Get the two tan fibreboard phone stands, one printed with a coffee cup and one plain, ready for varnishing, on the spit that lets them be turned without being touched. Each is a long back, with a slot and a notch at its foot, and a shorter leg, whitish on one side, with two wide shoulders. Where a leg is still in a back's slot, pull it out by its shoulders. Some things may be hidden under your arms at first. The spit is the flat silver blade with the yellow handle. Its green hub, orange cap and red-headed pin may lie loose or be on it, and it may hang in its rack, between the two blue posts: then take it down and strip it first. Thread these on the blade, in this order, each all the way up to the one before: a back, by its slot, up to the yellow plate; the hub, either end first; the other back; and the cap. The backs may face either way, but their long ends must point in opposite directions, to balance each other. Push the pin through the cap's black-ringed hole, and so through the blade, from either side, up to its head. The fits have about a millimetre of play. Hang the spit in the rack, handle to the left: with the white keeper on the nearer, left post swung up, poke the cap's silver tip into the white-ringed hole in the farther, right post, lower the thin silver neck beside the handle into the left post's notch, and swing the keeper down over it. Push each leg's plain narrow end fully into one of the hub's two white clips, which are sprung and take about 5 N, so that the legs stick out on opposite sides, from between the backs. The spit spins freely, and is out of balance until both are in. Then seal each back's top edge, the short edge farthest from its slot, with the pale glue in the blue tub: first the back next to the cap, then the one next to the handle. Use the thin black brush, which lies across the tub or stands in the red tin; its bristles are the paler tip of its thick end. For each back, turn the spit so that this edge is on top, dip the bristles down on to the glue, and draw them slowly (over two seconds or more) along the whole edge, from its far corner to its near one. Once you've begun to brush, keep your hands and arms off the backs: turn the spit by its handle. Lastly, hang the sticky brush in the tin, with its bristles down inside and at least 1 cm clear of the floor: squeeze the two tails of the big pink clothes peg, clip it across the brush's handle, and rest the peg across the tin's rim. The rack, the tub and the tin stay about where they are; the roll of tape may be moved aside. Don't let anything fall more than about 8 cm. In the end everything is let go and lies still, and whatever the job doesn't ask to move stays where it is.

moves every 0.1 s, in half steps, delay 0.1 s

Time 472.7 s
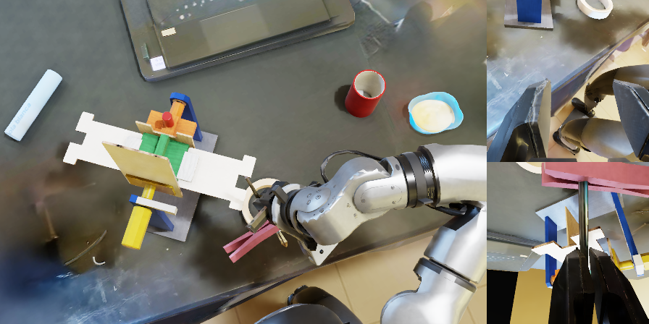C572 R510693299461586533430496429005e573649293 L461710248546554570589476461047e465674177

R562506542504530488496
R557506542503530490496
R556506544504530491496
R558506549509532491496
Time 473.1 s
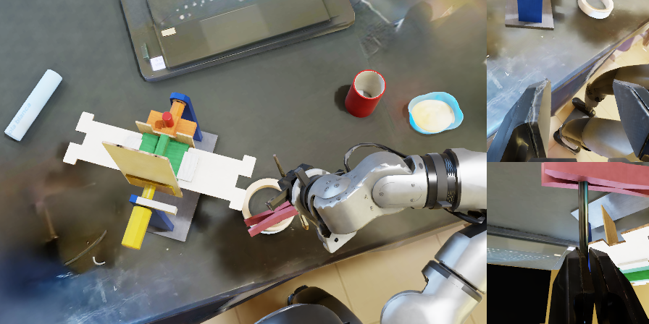C572 R519693306470586542420501440005e578648289 L461710247546555570589476461047e465674177

R556504548509530491496
R555502552510530494496
R558502558512532495496
R554502554512530495496
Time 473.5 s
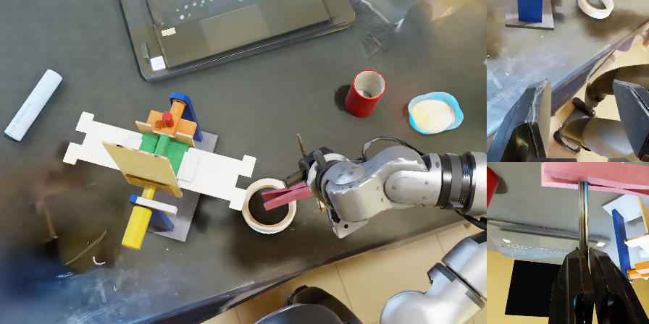C572 R528692315481583552411508456005e581648286 L461710247546555570589476461047e465674177

R553502555513530496496
R555500559515532496496
R554500554514530498496
R552498557516528499496
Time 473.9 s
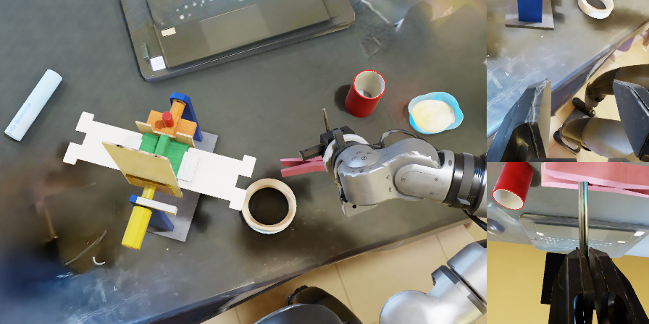C572 R536691324492578562405512472005e584648284 L461710247546555570589476461047e465674177

R555496561518530500496
R550498556515528501496
R550496556517530502496
R554496563519532503496
